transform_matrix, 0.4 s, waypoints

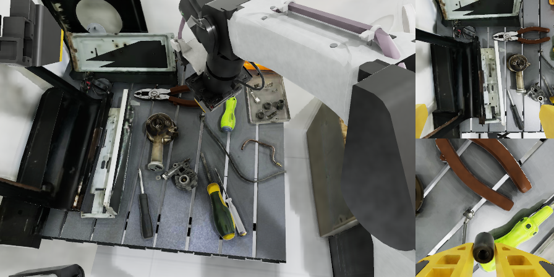R 379 48 73, 17 18 -97, 70 -71 -1, 15. L 273 270 310, 46 -2 -89, -1 -100 2, 94. Camera 48 3 555, 45 9 -89, 10 -99 -5
right matrix: 0.691 0.703 0.171 0.379 0.679 -0.711 0.181 0.048 0.249 -0.010 -0.968 0.073; gripper: 0.015
left matrix: 0.888 -0.008 0.460 0.273 0.000 -1.000 -0.018 0.270 0.460 0.016 -0.888 0.310; gripper: 0.094

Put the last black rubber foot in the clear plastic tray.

right matrix: 0.851 0.464 0.247 0.405 0.445 -0.886 0.131 -0.031 0.280 -0.002 -0.960 0.080; gripper: 0.000
left matrix: 0.888 -0.009 0.460 0.273 -0.001 -1.000 -0.018 0.270 0.460 0.016 -0.888 0.310
